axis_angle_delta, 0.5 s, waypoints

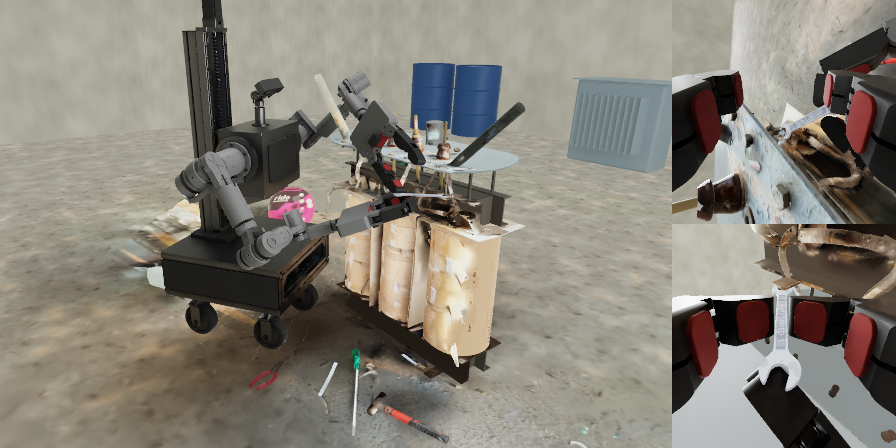R 648 -110 695, 91 18 37, -20 98 2, 2. L 611 -145 781, 67 -52 -53, -53 17 -83, 106. Camera 945 -1737 1199, -32 88 -34, 94 34 0

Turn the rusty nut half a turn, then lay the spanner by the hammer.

right position: -0.1 0.3 0.0; rotation: 0.01 0.00 -1.00 2.2; gripper: 0.0
left position: -0.2 0.4 0.0; rotation: 0.70 -0.71 -0.04 1.5
